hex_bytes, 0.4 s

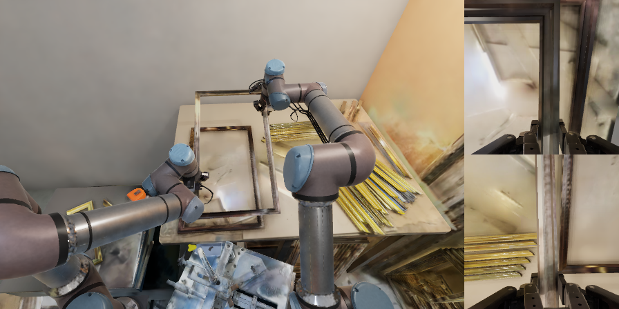R 160 710 909, -1 95 31, -100 0 -2, 27. L -180 821 559, -1 95 31, -100 1 -4, 27. Camera 940, -1 75 66, 100 2 0

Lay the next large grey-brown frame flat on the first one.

86486F903804888812FEA85E86A84E7F787E7F8FEC
